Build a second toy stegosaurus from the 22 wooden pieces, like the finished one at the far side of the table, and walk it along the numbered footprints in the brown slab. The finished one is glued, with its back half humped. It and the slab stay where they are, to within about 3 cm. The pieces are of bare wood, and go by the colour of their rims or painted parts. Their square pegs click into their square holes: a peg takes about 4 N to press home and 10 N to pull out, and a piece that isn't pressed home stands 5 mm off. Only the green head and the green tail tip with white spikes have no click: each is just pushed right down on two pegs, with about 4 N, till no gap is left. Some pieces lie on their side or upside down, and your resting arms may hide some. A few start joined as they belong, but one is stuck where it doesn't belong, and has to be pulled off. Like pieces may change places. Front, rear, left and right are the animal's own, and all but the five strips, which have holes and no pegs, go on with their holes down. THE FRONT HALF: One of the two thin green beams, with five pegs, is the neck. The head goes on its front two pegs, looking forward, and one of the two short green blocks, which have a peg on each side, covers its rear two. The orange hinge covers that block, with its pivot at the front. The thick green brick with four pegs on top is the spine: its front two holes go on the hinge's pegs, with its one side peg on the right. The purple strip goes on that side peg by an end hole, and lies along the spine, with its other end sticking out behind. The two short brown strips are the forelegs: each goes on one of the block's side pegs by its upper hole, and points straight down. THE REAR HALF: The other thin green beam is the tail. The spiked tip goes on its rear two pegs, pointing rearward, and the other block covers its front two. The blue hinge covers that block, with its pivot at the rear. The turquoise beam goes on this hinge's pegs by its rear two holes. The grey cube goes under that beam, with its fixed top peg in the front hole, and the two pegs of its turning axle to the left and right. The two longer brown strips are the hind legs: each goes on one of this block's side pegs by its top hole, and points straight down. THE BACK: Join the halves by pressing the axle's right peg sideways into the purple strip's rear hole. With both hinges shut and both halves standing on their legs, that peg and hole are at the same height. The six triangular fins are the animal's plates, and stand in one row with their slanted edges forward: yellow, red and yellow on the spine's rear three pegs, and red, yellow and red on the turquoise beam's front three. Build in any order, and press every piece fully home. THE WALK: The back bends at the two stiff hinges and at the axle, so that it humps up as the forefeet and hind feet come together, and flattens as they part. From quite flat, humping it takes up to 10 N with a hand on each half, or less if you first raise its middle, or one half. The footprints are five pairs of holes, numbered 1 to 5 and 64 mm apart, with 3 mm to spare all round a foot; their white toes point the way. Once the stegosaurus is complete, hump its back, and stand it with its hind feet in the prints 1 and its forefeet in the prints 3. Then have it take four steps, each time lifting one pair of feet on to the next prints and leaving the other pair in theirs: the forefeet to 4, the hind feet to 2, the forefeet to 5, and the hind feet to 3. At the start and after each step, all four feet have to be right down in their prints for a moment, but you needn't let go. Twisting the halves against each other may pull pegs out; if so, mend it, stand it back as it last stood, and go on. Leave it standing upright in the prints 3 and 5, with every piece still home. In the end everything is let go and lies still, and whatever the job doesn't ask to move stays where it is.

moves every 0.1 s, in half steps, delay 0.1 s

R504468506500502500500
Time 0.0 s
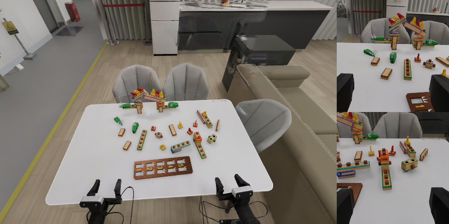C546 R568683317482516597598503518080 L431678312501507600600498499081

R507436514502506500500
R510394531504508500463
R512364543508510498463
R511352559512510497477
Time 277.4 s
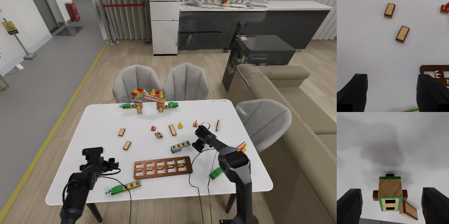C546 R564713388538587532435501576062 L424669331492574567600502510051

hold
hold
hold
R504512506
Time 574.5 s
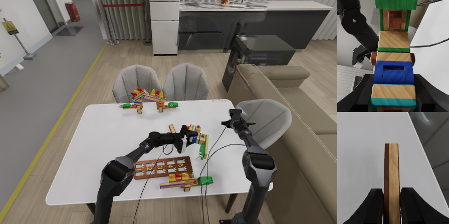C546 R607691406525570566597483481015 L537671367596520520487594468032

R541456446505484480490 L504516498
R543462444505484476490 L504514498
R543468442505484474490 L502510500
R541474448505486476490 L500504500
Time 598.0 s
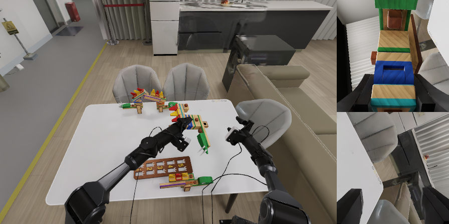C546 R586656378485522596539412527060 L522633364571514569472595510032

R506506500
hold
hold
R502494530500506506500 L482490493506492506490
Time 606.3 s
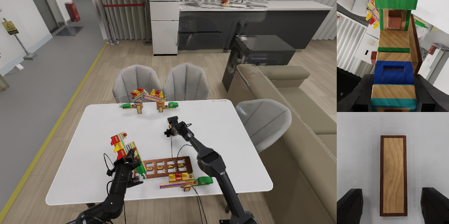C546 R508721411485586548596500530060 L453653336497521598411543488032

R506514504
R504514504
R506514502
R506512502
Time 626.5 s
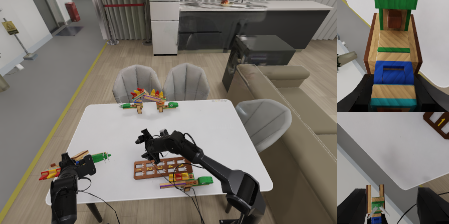C546 R467654339434570528539563433051 L394658319453568556529572437032

L526488541536482456490
L530488544536482456490
L528490543536478456490
L530490544536478458490
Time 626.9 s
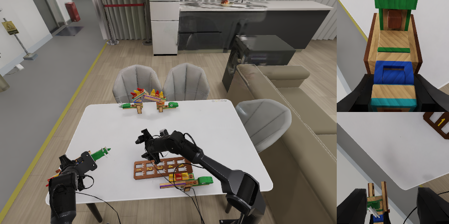C546 R467654339434570528539563433051 L397662319461575553552565446032

L532490546536476456490
L534492546534476456490
L536492548534474456490
L536494546532474458490
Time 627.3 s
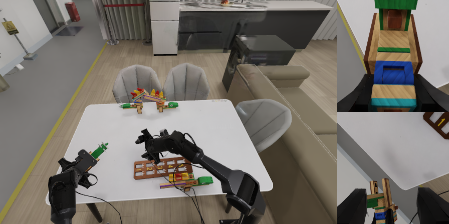C546 R467654339434570528539563433051 L400666319468581549573554459032

L538494546532474458490
L540496546530474455490
L542496548528472455490
L544498546528472455490
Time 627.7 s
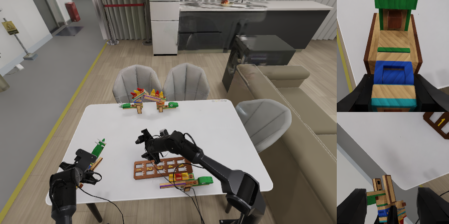C546 R467654339434570528539563433051 L405669319475585546588539474032

L546498546526470455490
R506490496500498498500 L540494546526476463490
R512482495502496498500 L534492546525482471490
R516480493504496498500 L528488545525488477490
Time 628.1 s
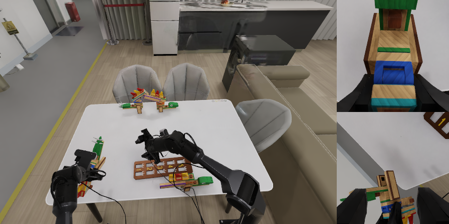C546 R467653339434570527539563433051 L409671319481588543596525489032

R516480493504494496500 L526486543525492481490
R516478493504494496500 L524486543523494481490
R516480493504496496500 L524486541523494483490
R516482493504496498500 L524486543523494483490
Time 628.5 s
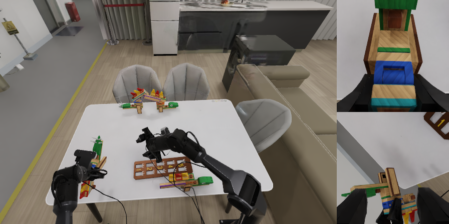C546 R469650338434570527541564435051 L410672319484589542598521494032

R514482493504496498500 L522484543525494483490
R512486495504496498500 L522484543525496485490
R510490495 L520482543525498487490
R506494496 L518482541525500489490
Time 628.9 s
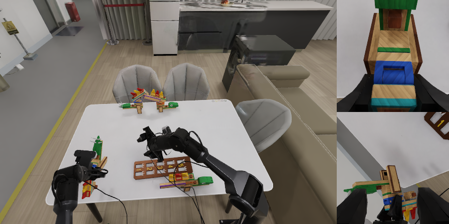C546 R470648338434570528542565436051 L411673319485589542598518497032

R506496496 L518482541525500489490
R504496496 L518482541525500489490
R504496496 L512484539522500493490
R504498496 L506484534520500495490
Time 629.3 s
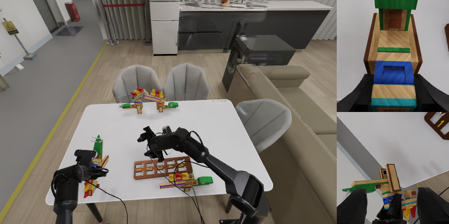C546 R470648337434570527542565437051 L413672321488588545599514498032

L503488526514500499490
L501492518510500501490
L499496510506500500490
L500498506
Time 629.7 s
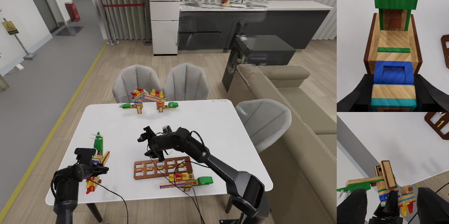C546 R471647337434570527542565437051 L413671324489586550599514499032

hold
hold
hold
R510484495510490495500 L510506501499490488490
R522466491523480489500 L520514501497480476490
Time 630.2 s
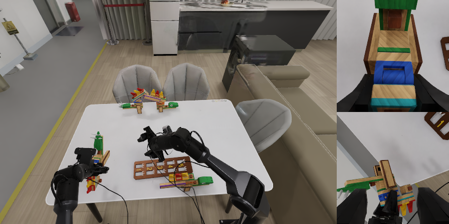C546 R471647337434570527544565438051 L413671324489585551599513500032

R527458489531472486530 L530520500494472468490
R527456489535470486530 L538524498492470464490
R524468493535470484516 L540524494488468461490
R520478495535470484500 L542526492486468461490
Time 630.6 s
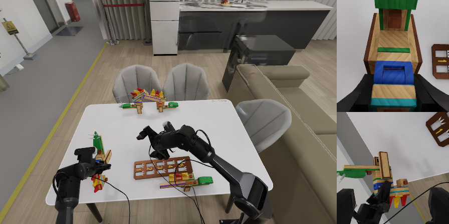C546 R475641334434570527557570458079 L418673325496587549599496516032

R518484497535470484500 L545526490486466461490
R516488497535470484500 L547524490484466463490
R516492497533470482500 L547524490482466463490
R516496497533470482500 L547524488482468463490
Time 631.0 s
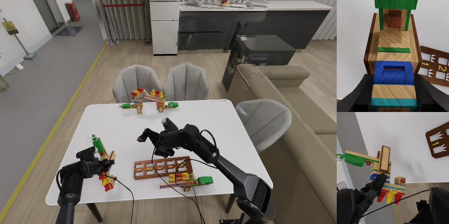C546 R478638333434571527569571482079 L424677326504590544591479535032

R514500497531468482500 L549522488480468463490
R514502497531468482500 L551520489480468463490
R514508497531468480500 L553522487478468465490
R514514497531468480500 L555520487476468465490
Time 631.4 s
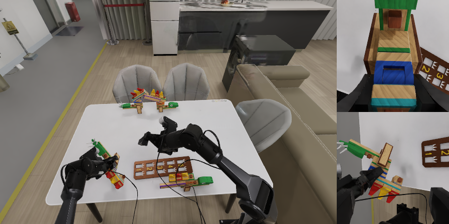C546 R480637332435572526576565508079 L430679327512591539578466553032

R514518497529468479500 L557518487474468465490
R512522497527468479500 L557516487474468465490
R512524497527468479500 L559512487474468467490
R512526497527468479500 L561510487472468467490
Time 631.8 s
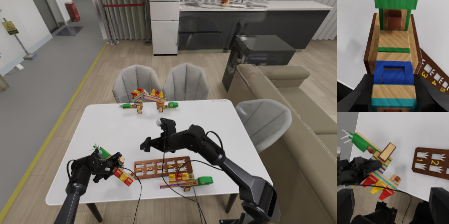C546 R483639330437573526577555533079 L438682327521592533559461570032

R514528497527468477500 L563508489472470467490
R512528499527468477500 L565508487470470466490
R512530497525466477500 L567506485468470468490
R512534495523466477500 L569506485468470468490
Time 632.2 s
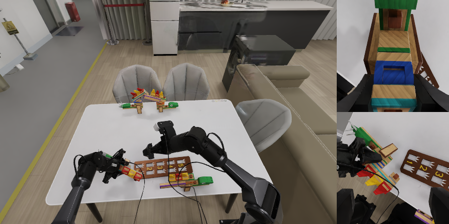C546 R485641329440576525573540555079 L446684329529592528538462584032

R512536495523464477500 L569504483465470470490
R512538495521466477500 L571504482463470470490
R514542495521466477500 L573504482463472470490
R514544495521466477500 L575504480463472470490
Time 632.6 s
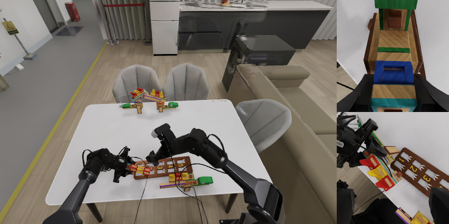C546 R487645328443579523563525574079 L456686330537591520517472594032

R514546495519464477500 L573504480465474472490
R512546497519464477500 L571502480465474474490
R512550497517464477500 L565500477467478476490
R512554495515464477500 L559500475471482479490
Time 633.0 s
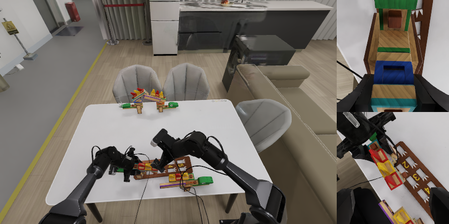C546 R490650326447582520547509588079 L465689330544589514499485599032

R514558495515462475500 L553500473473486483490
R514560493513462475500 L548500470475490485490
R516564493511462475500 L542506464477492485490
R516570493509462474500 L536508462479494487490
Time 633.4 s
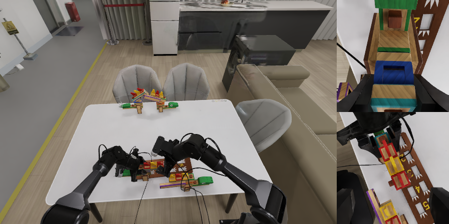C546 R492657325452587516526497597079 L471691331548587511490493599032

R516576491507464474500 L528510453483498489490
R516580491503464472500 L523512445484502491490
R512582491499468474500 L519508445486504491490
R508580490497472476500 L517502447488504491490
